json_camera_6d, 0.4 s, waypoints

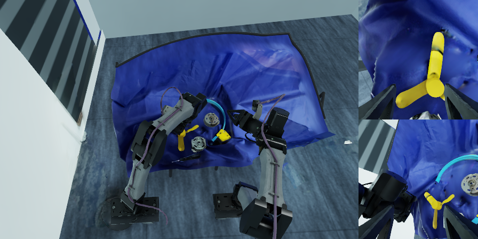R 224 -21 835, -61 -46 65, 61 25 75, 58. L -26 30 981, -40 31 86, 43 -77 48, 55. Camera 992, -1 -51 -86
{"right": {"position": [0.224, -0.021, 0.835], "rotation": [0.506, -0.853, -0.129, 0.614, 0.250, 0.749], "gripper": 0.058}, "left": {"position": [-0.026, 0.030, 0.981], "rotation": [-0.808, -0.563, -0.174, 0.431, -0.767, 0.475], "gripper": 0.055}}

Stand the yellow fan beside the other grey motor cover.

{"right": {"position": [0.225, -0.021, 0.835], "rotation": [0.512, -0.849, -0.132, 0.611, 0.253, 0.750], "gripper": 0.058}, "left": {"position": [-0.029, 0.028, 0.976], "rotation": [-0.806, -0.563, -0.181, 0.430, -0.768, 0.474], "gripper": 0.055}}
